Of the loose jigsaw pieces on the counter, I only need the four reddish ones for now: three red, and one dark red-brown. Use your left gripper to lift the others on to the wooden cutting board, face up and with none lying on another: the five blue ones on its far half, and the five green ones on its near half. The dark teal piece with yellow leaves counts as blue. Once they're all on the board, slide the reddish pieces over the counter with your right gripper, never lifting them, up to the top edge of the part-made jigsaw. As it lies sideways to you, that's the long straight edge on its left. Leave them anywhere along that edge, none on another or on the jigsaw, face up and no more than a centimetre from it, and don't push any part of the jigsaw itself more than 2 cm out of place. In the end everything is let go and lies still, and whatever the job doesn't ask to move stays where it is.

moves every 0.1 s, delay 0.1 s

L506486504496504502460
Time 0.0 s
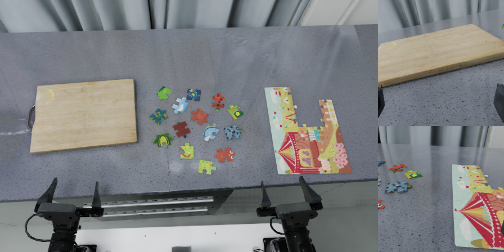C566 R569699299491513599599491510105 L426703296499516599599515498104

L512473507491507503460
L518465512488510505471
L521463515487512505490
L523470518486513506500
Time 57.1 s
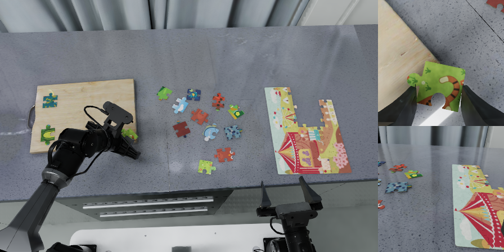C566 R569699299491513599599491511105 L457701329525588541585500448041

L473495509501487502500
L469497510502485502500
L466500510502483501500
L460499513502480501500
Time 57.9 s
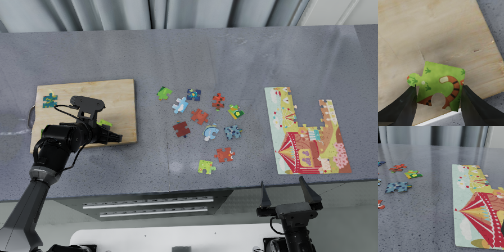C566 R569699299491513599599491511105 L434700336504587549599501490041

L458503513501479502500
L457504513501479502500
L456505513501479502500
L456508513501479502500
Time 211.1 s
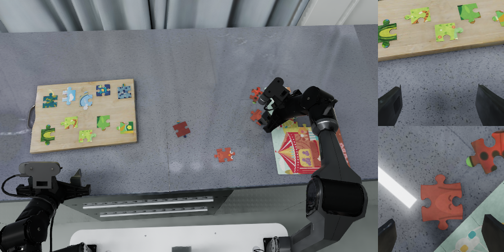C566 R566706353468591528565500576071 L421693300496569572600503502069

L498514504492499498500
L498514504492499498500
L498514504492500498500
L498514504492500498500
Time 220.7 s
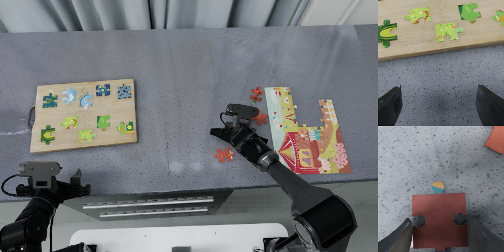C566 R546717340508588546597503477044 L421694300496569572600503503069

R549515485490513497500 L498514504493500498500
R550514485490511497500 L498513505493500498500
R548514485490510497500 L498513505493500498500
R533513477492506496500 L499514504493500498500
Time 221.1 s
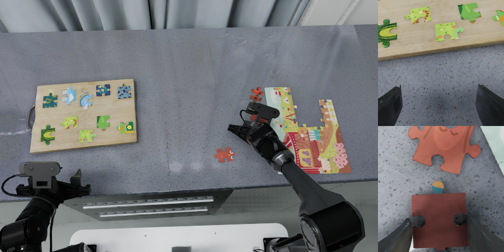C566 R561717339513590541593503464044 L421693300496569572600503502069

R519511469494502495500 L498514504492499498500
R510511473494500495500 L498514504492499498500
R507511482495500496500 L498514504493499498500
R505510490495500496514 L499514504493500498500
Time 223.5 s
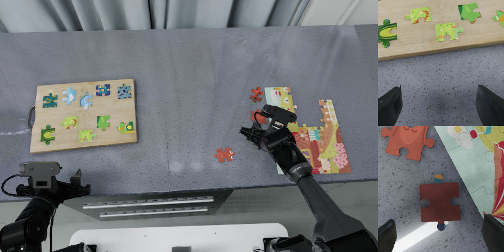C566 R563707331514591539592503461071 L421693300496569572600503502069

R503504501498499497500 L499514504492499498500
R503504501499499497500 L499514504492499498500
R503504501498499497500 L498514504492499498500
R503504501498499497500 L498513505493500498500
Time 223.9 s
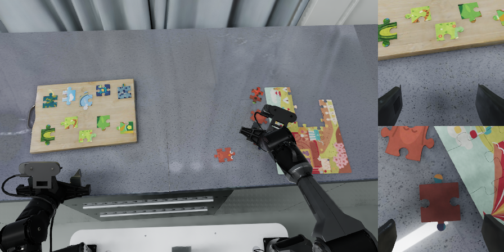C566 R563707331514591539592503461071 L421694300496570572600503503069

R503504501499499497500 L498513505493500498500
R503504501499499497500 L498513505493500498500
R503504501498499497500 L498514504493500498500
R503504501498499497500 L498514504493499498500
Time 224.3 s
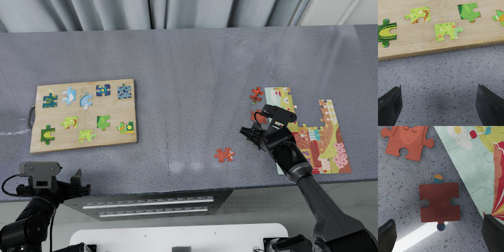C566 R563707331514591539592503461071 L421693300496569572600503502069

R503504501498499497500 L498514504492499498500
R503504501498499497500 L498514504492499498500
R503504501498499497500 L498514504493500498500
R503504501 L499514504493500498500
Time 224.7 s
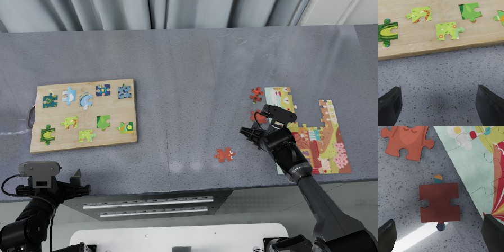C566 R563707331514591539592502462071 L421694300496569572600503503069

R502504500 L499514504493500498500
R501503500 L499514504492500498500
R501502500 L498514504492499498500
R501502500 L498514504493499498500
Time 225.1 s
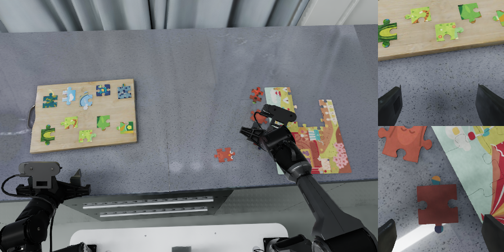C566 R563707331515591538592501462071 L421693300496569572600503503069

R487497495501495499510 L498514504493500498500
R474493489502491499510 L498514504493500498500
R465489485502489498506 L498514504493500499500
R462492483503489499500 L498514504492499498500
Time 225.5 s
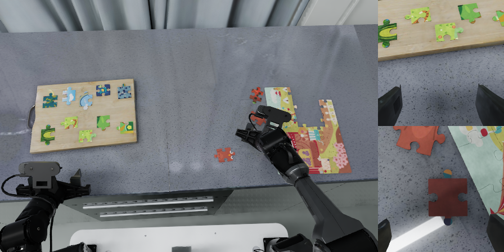C566 R556705329512590541595501470081 L421693300496569572600503502069

R461497484504488499500 L498514504492499498500
R462499486505488499500 L498514504493499498500
R471501490504491499500 L499514504493500498500
R475503492503492500500 L499514504493500498500
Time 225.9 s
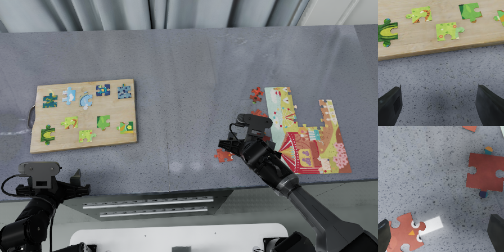C566 R544704324508589546599500483081 L421694300496569572600503503069

R479505493503493500500 L499514504493500498500
R480506493503494500500 L498514504493500498500
R483506494502495500500 L498514504493500498500
R486505495502496499500 L499514504492500498500
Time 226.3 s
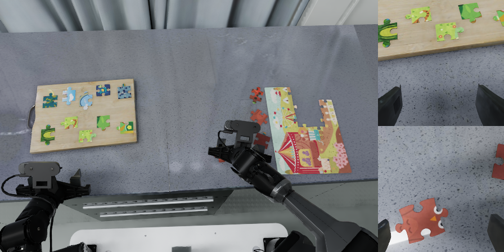C566 R537705321504587548599501489081 L421693300496569572600503502069

R489506496501496499500 L499514504492499498500
R491507497501496499500 L499514504492499498500
R492507497501497499500 L498514504493499498500
R492507497501497499500 L498513505493500498500
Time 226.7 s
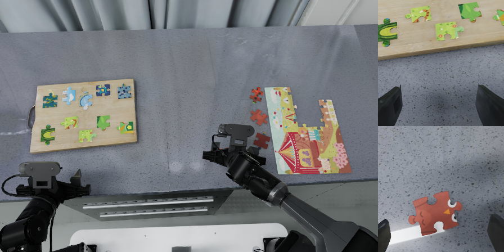C566 R534705320502587550600502494081 L421694300496570572600503503069

R493507498501497498500 L498513505493500498500
R496506499 L498513505493500498500
R499505500 L498514504493500498500
R501505499499500499500 L498514504493499498500
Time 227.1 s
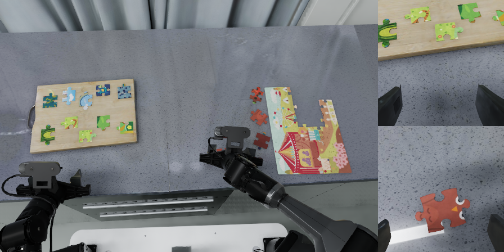C566 R532706319501586551600502495081 L421693300496569572600503502069

R501504499 L499514504492499498500
R502504499 L498514504492499498500
R502504499 L498514504493499498500
R501505499 L498513505493500498500
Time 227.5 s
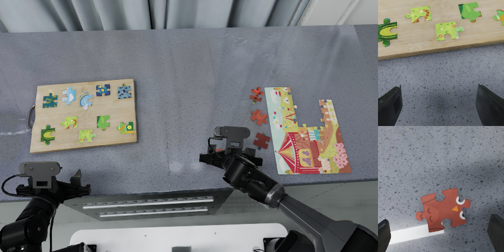C566 R532706319501586551600502495081 L421694300496570572600503503069

R501505499 L498513505493500498500
R501504499 L498513505493500498500
R502504499 L498514504493500498500
R502504499 L498514504493499498500
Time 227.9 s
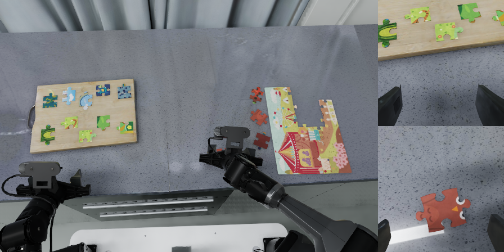C566 R532706319501586551600502495081 L421693300496569572600503502069

R501505499 L498514504492499498500
R502505499 L498514504492499498500
R502504499 L498514504493500498500
R501504499 L499514504493500498500
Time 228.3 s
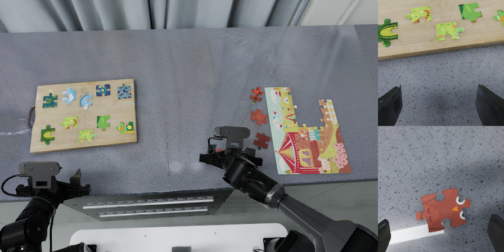C566 R532706319501586551600502495081 L421694300496569572600503503069

R501505499 L499514504493500498500
R502505499 L499514504492500498500
R502505499 L498514504492499498500
R503518504 L498514504493499498500
R504531510500500497500 L498514504493500498500
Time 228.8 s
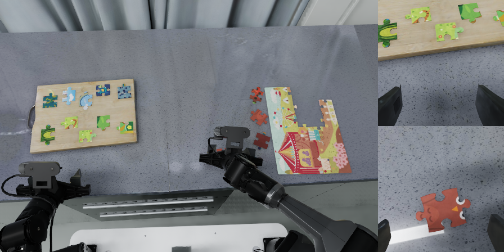C566 R532706320501586551600502495081 L421693300496569572600503503069

R504534509 L498514504493500498500
R503529506 L498514504493500498500
R503522502 L499514504492500498500
R503518501499500498500 L499514504492499498500
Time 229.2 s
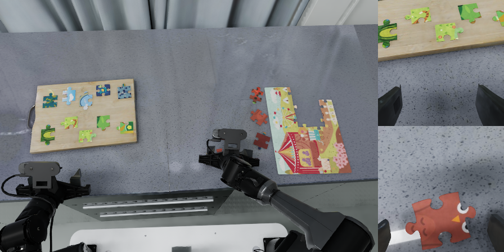C566 R533715322502586551600500496081 L421693300496569572600503502069

R504514500 L498514504492499498500
R504511500498500498500 L498514504492499498500
R504509499498500498495 L498514504493500498500
R505510498497500497495 L498514504493500498500
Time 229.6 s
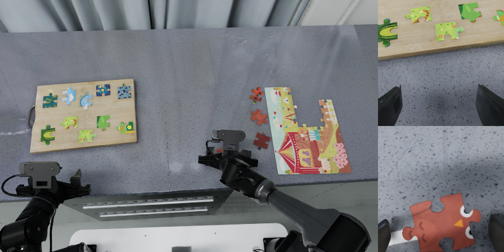C566 R532717322502586551600500496080 L421694300496569572600503503069

R505508498498500497492 L498514505493500498500
R505507498498500498492 L499514504492500498500
R505508497498501497492 L499514504492499498500
R505510497497501497492 L498514504492499498500
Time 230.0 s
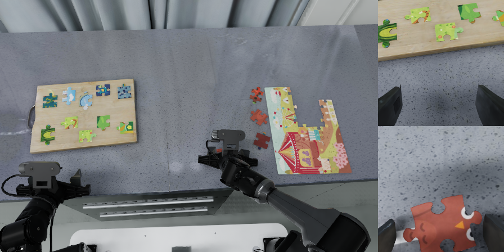C566 R532717322502586551600500496069 L421693300496569572600503502069

R505508497498501498492 L498514504493499498500
R505507497498501498492 L498513505493500498500
R505508497498501497492 L498513505493500498500
R506510496497501497492 L498513504493500498500
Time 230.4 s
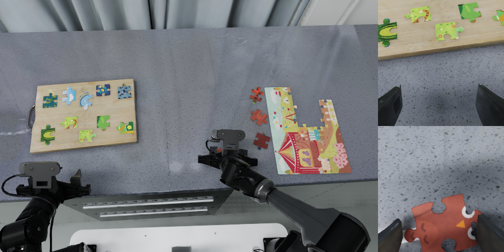C566 R532717323502586551600500496058 L421693300496569572600503502069

R506508496497501497492 L498514504493500498500
R505507496498501498492 L498514504492499498500
R514508493496505498495 L499514504492499498500
R523510489494509498506 L498514504492499498500
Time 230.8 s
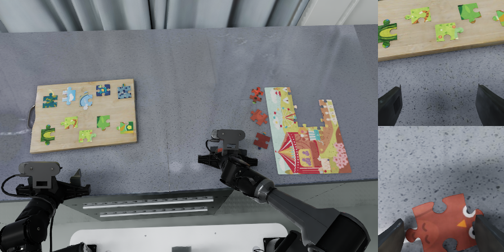C566 R533717323502586551600500495057 L421694300496570572600503503069

R536510486492513498500 L498514504493500498500
R547510484491516498500 L498513505493500498500
R552511483490518497500 L499514505493500498500
R552511482490517497500 L498514504493499498500
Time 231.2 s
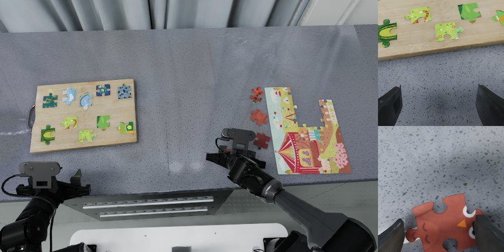C566 R542717322507588547598501483057 L421693300496569572600503502069

R550510482491516498500 L498514504493499498500
R548510481491515499500 L498514504492499498500
R545510482491513499500 L498514504492499498500
R543510482491511499500 L498514504493500498500
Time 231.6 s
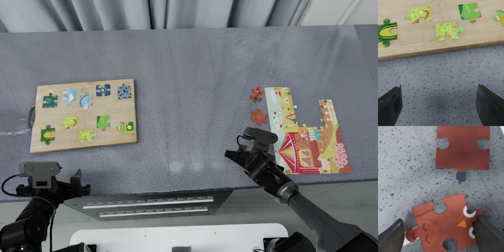C566 R557717319514590541594501467057 L421694300496570572600503503069

R529509476493507499500 L498514504493500498500
R517507469494503498500 L498514504493500499500
R508507474495501498500 L498514504492500498500
R505507482496501498500 L498514504492499498500
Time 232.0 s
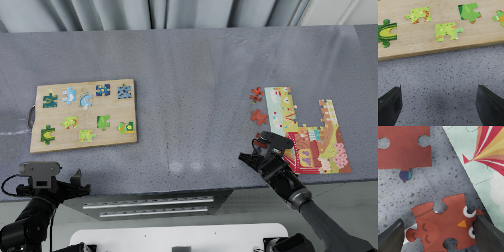C566 R564717313516591537593499462057 L421693300496569572600503502069

R502507489496501499514 L498514504493499498500
R502507492496501499514 L498514504493499498500
R502507493496501499509 L498514504493500498500
R502507493497501499500 L498514504493500498500
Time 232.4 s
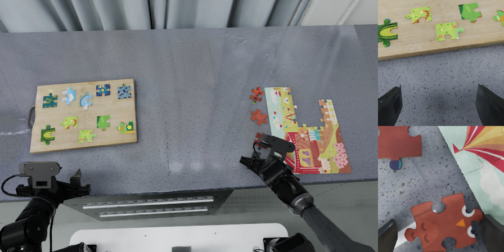C566 R564717313517591537593499462070 L421693300496569572600503503069

R502507493497501499500 L498514504492500498500
R502507493497501499500 L499514504492500498500
R501501495497501501500 L499514504492499498500
R500494496498501502500 L498514504492499498500
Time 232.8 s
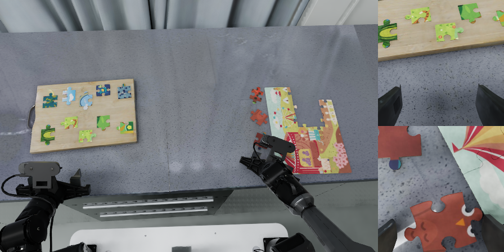C566 R564717312516591537592499462070 L421693300496569572600503502069

R497477493 L498514504493499498500
R495461493499500501500 L498513504493500498500
R496469494 L498513505493500498500
R497484495 L499514504493500498500
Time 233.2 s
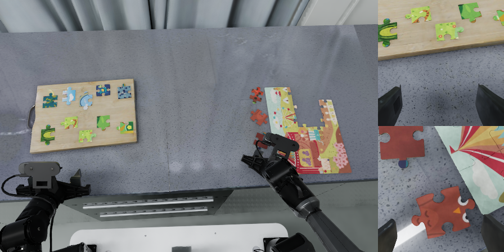C566 R563708311515592537592501461070 L421693300496569572600503503069

R500498498 L499514504493500498500
R501501501499499499500 L498514504492499498500
L498514504492499498500
L498514504493499498500
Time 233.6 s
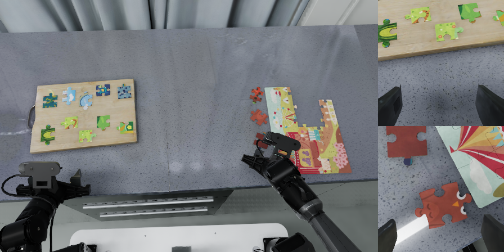C566 R563707310515592536592500462070 L421694300496569572600503503069

L498514504493500498500
L498514505493500498500
L499514504493500498500
L499514504492500498500
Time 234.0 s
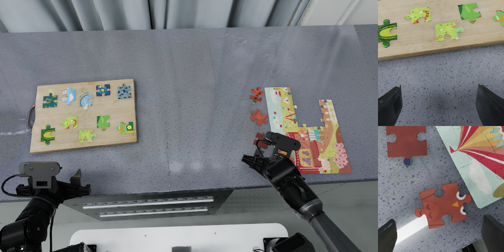C566 R563707310515592536593499462070 L421693300496569572600503502069

L498514504492499498500
L498514504493499498500
L498514504493499498500
L498514504493500498500
L498514504493500498500
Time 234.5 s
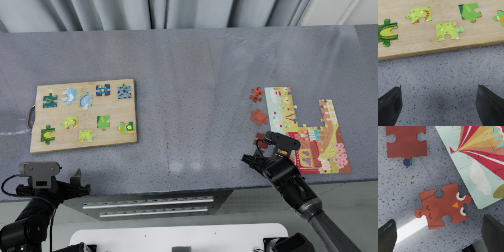C566 R563707310515592536593499462070 L421693300496569572600503503069

L498514504493500498500
L499514504492500498500
L499514504492499498500
L499514504492499498500
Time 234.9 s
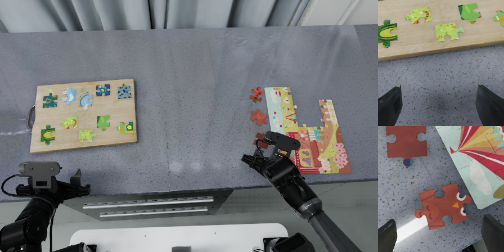C566 R563707310515592536593499462070 L421693300496569572600503502069

L498514504492499498500
L498514505493500498500
L498513505493500498500
R517488494505498500495 L498513505493500498500
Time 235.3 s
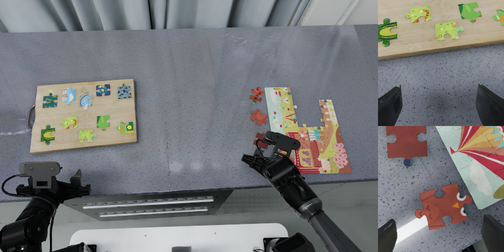C566 R563707310515592536593499462070 L421694300496569572600503502069

R533477488509496499495 L498514504493499498500
R542477485512495498492 L498514504493499498500
R541484485512494497494 L498514504493499498500
R536490489511494497500 L498514504493499498500
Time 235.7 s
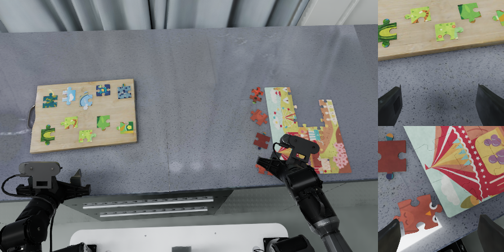C566 R576700307516587546594502465061 L421693300496569572600503503069

R521494495508495498500 L498514504493499498500
R515496497507495498500 L498514504493500498500
R514498497507496499500 L498514504493500499500
R515498497507497500500 L498514504493500499500
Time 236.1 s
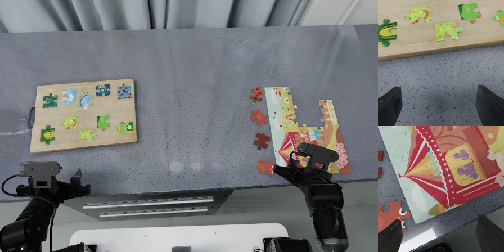C566 R585699305517583552595500469061 L421693300496569572600503502069

R512497499507497500500 L498514504492499498500
R509497502507497501500 L497514504492499498500
R506496503507498501500 L498514504493499498500
R505496504507498501500 L498514504493500498500
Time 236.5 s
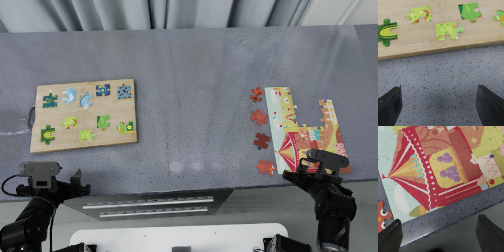C566 R590699303517582555596499472061 L421694300496569572600503503069

R504496504507499501500 L498514504493500498500
R504496504507499502500 L498514504493500498500
R503496505507500502500 L498514504492500498500
R501496506507500502500 L498514504492499498500
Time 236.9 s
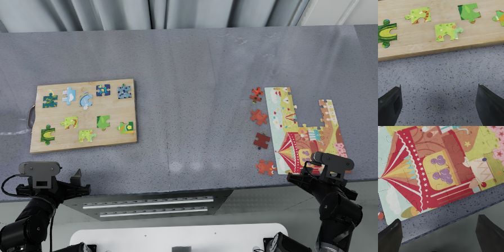C566 R592699302517580557596499473061 L421693300496569572600503502069

R498497506506500502500 L499514504492499498500
R497497506505500502500 L498514504492499498500
R497497506504500502500 L498514504493500498500
R497497506504501503500 L498513505493500498500
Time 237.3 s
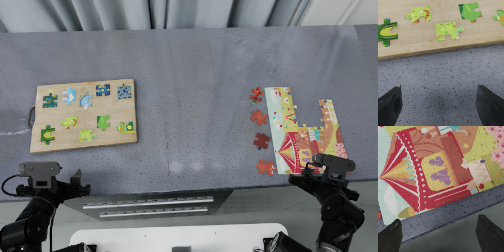C566 R593699302517580558597498474061 L421694300496570572600503503069

R497497506504501503500 L499514505493500498500
R497497506504501503500 L499514504492500498500
R497497506504501503500 L498514504492499498500
R497497506504501503500 L498514504493499498500
R497497506504501503500 L498514504493499498500
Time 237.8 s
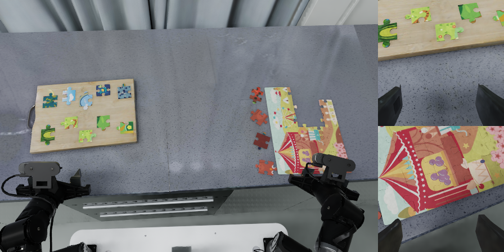C566 R593699302517580558597499474061 L421694300496569572600503503069

R497497505504501502500 L498514504493500498500
R498497504503501502500 L498514504493500498500
R499498503 L498514504493500498500
R499499502 L499514504492500498500
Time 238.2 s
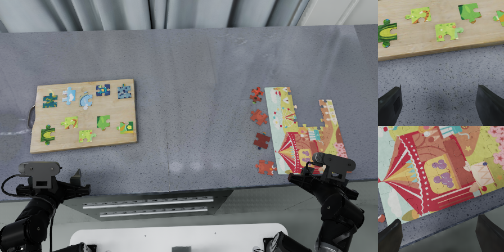C566 R592698303516579560597501474061 L421693300496569572600503502069

R499499502 L499514504492500498500
R500499502 L499514504492499498500
R500499502 L498514504492499498500
R499498502 L498514504492499498500
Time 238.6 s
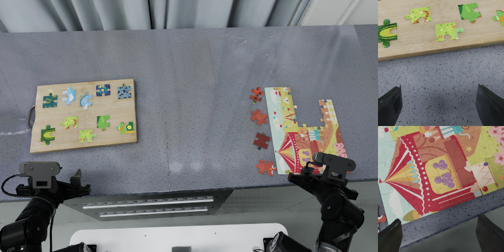C566 R592698303516579560596501474061 L421694300496570572600503503069

R499498502 L498514504493500498500
R500498502 L498514504493500498500
R500498502 L498513505493500498500
R499498502 L499514504492499498500
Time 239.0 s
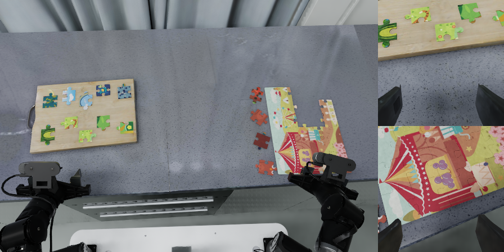C566 R592698303516579560596501474061 L421693300496569572600503502069

R499498502 L499514504492499498500
R499498502 L498514504493499498500
R500498501 L498513505493500498500
R500498501 L498513505493500498500
